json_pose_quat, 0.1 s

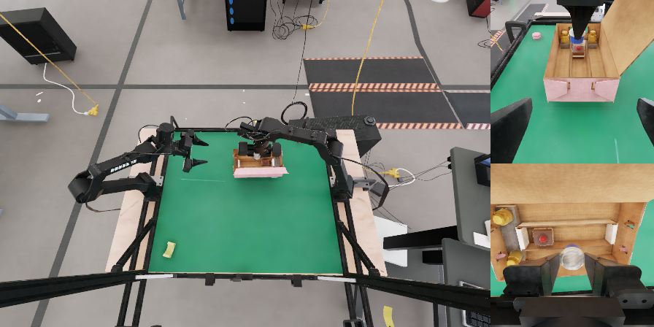R 139 -51 141, 3 11 -99, -3 99 11, 33. L 131 181 185, 3 -92 -38, -100 -3 -1, 79. Camera -302 -5 1027, 41 1 -91, 1 -100 -1
{"right": {"position": [0.139, -0.051, 0.141], "rotation": [0.016, -0.013, 0.998, 0.055], "gripper": 0.033}, "left": {"position": [0.131, 0.181, 0.185], "rotation": [0.385, 0.595, -0.581, 0.400], "gripper": 0.079}}

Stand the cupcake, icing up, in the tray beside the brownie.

{"right": {"position": [0.137, -0.049, 0.124], "rotation": [0.007, -0.013, 0.999, 0.029], "gripper": 0.031}, "left": {"gripper": 0.080}}
